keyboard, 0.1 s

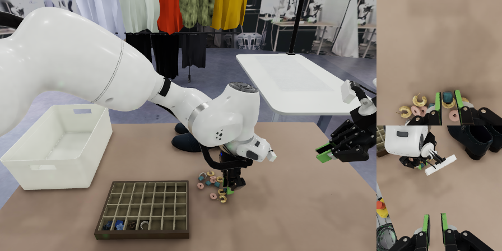R 343 370 405, -53 82 22, 38 0 92, 22. L 127 551 450, 0 100 -2, 25 -2 -97, 26. Camera 577, 0 57 82, 100 0 0

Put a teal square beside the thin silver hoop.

R> x1 L> f2
